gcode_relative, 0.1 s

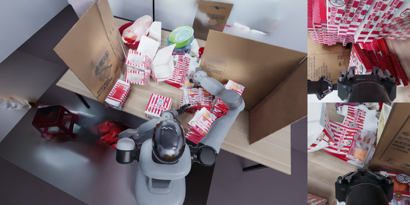R 721 -266 242, 47 0 -88, 0 -100 0, 0. L 486 -229 201, 59 -70 -40, -25 31 -92, 51. Camera -184 43 1466, 48 3 -87, 4 -100 -1

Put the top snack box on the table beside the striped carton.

T2 G91 G1 X-1.4 Y-0.1 Z4.6 A-1.8 B-1.3 C-0.3 S39.6
